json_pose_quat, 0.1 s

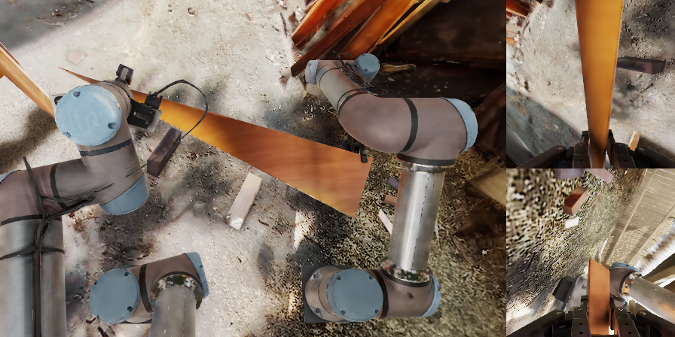R 408 -403 190, -99 -3 -11, -9 -39 92, 25. L 424 268 502, 64 23 -73, -75 40 -53, 24. Camera 17 -4 1076, 37 -4 -93, 0 -100 5
{"right": {"position": [0.408, -0.403, 0.190], "rotation": [0.376, 0.626, -0.403, -0.551], "gripper": 0.025}, "left": {"position": [0.424, 0.268, 0.502], "rotation": [0.354, -0.539, 0.757, -0.101], "gripper": 0.024}}

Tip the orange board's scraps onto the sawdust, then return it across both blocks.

{"right": {"position": [0.407, -0.395, 0.191], "rotation": [0.376, 0.616, -0.417, -0.552], "gripper": 0.000}, "left": {"position": [0.438, 0.281, 0.487], "rotation": [0.346, -0.534, 0.763, -0.115], "gripper": 0.000}}
